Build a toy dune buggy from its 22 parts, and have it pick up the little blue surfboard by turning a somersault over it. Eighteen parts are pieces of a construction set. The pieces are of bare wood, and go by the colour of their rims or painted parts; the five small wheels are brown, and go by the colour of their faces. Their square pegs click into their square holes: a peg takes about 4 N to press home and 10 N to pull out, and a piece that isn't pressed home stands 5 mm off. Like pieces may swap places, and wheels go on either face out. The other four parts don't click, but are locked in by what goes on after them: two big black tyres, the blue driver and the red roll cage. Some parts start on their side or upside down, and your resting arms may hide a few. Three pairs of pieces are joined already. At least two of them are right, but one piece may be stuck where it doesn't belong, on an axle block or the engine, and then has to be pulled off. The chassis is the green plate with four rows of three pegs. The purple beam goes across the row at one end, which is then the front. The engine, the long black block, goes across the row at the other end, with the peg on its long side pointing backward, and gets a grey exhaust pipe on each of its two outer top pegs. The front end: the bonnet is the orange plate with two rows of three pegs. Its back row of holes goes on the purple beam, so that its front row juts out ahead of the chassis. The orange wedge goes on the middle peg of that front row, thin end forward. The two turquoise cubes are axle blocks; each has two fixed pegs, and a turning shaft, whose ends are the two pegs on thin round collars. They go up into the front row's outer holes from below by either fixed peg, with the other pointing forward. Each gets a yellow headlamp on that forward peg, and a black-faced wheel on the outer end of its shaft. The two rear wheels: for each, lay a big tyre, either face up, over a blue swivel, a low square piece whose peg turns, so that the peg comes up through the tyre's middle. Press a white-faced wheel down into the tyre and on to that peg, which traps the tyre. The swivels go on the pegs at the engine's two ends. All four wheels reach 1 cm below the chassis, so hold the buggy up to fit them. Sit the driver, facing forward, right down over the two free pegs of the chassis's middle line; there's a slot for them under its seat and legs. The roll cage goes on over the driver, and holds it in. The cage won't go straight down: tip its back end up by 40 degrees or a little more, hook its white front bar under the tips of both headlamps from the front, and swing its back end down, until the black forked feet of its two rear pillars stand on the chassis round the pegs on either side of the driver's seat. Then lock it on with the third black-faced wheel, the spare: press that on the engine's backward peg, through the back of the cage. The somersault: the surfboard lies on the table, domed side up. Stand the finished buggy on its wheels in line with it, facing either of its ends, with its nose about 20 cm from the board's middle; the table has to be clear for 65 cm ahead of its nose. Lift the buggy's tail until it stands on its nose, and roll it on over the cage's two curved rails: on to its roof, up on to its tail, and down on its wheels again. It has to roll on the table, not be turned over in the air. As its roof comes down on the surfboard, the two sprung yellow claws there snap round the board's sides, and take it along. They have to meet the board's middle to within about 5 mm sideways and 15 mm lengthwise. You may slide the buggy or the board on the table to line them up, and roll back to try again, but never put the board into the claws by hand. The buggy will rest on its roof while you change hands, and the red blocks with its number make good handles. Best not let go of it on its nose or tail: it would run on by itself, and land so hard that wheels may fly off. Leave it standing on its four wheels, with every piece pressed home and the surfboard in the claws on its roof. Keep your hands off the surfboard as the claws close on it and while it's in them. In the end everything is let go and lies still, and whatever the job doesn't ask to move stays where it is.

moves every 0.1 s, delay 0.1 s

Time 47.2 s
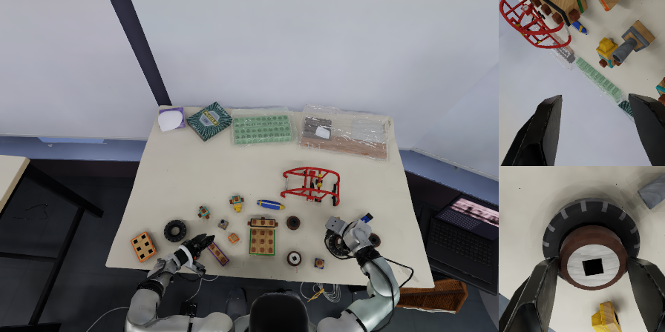C562 R588743299499600502563499578051e589683259 L468726302565537566435572524050e438677239

R501501499500494500490
R502502499499506499490
R503503498499506499490
R502502499500500499490
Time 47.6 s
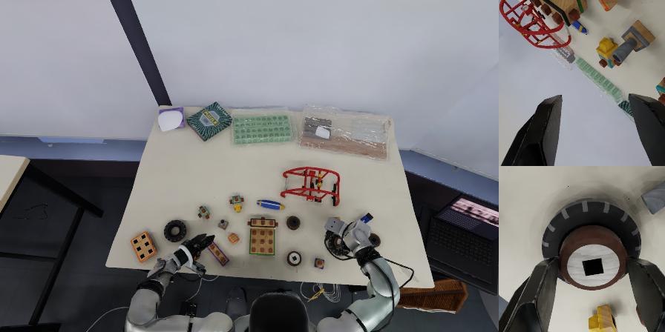C562 R588744300499600501561500579051e590683259 L468726302565537566435572524050e438677239

R502501499
R502501499
R502501499
R502501499
